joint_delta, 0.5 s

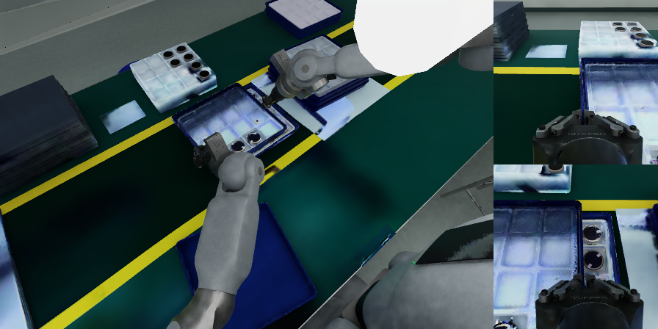R joints 9 52 -69 78 121 -27 43, 664 -208 77, 50 0 -86, 1 -100 0, 6. L joints 37 -67 22 -86 -65 24 -54, 658 79 76, 82 1 -57, 2 -100 0, 6. Camera 185 235 760, 41 -31 -86, -61 -79 0

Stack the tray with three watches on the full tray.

R520453454458460480390494 L466409542582511473476494
